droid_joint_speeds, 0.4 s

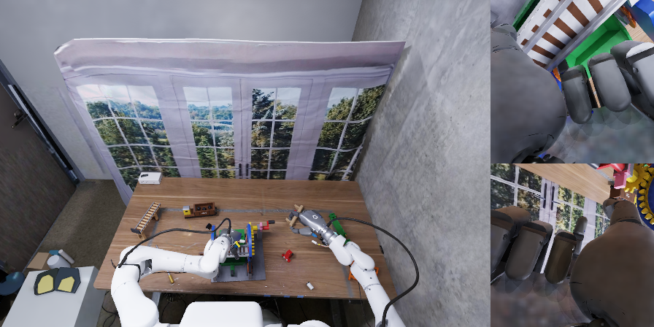R joints -69 -65 3 -98 -16 34 -2, 527 -257 234, 33 48 -81, -92 -4 -39, 27, tips -72 -143 226, -70 -179 228, -35 -148 128, -15 -150 123, 1 -156 117. L joints -10 40 98 -134 31 77 -42, 442 10 119, -19 8 -98, 98 5 -19, 61, tips -64 136 222, -66 211 222, -27 155 120, -5 155 118, 13 161 109. Camera -129 -55 1312, 70 1 -71, 1 -100 -1

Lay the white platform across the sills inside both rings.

[0.00, 0.00, 0.00, 0.00, 0.00, 0.00, 0.00, 0.70, 0.000, 0.000, 0.000, 0.000, 0.000, 0.000, 0.000, 0.000, 0.000, 0.000, 0.000, 0.000, 0.000, 0.000, 0.000, 0.09, 0.00, -0.01, 0.02, 0.15, -0.01, -0.04, 0.81, 0.000, 0.000, 0.000, 0.000, 0.000, 0.000, 0.000, 0.000, 0.000, 0.000, 0.000, 0.000, 0.000, 0.000, 0.000]
